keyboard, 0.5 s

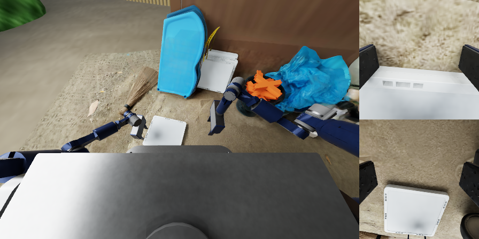R 190 662 303, -3 100 0, -9 -1 -100, 86. L -288 887 349, 4 100 1, 14 -2 99, 86. Base. Camera 906, 0 88 47, 100 0 0

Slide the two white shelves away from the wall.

L> d24 f1 s26
